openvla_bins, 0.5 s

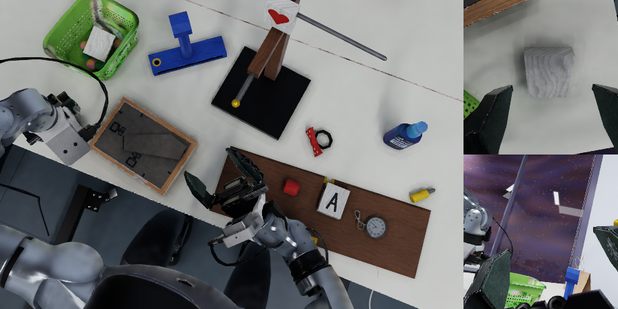R -33 17 665, -59 -66 -47, 81 -43 -41, 78. L -319 -58 811, -12 4 99, -78 62 -12, 65. Camera 833, 0 -19 -98

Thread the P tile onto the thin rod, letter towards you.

128 128 128 128 128 128 242 128 129 128 127 128 129 206
